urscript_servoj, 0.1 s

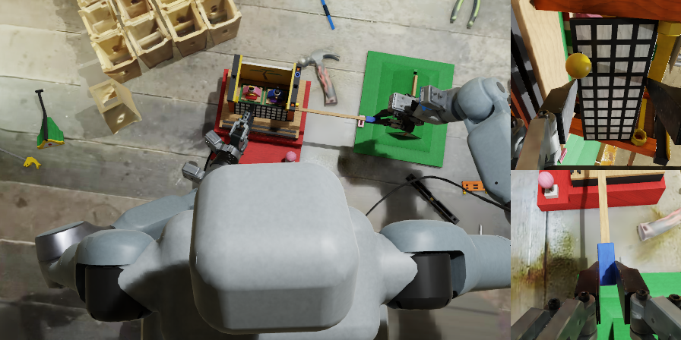R joints -61 34 9 83 5 -1 -65, 365 -304 186, 10 56 -82, 98 -18 -1, 14. L joints 56 -57 44 -81 -139 -27 31, 403 14 144, 86 -42 -29, 30 -5 95, 58. Camera 13 18 1544, 17 -1 -99, -3 -100 0
servoj([-1.0617, 0.5919, 0.1575, 1.4412, 0.0909, -0.0134, -1.1395]) # right
rq_move(220) # right
servoj([0.9787, -1.0007, 0.7636, -1.4054, -2.4272, -0.4749, 0.5356]) # left
rq_move(110) # left

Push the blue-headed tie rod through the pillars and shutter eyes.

servoj([-1.0535, 0.6038, 0.1501, 1.4527, 0.0819, -0.0291, -1.1363]) # right
rq_move(255) # right
rq_move(212) # left
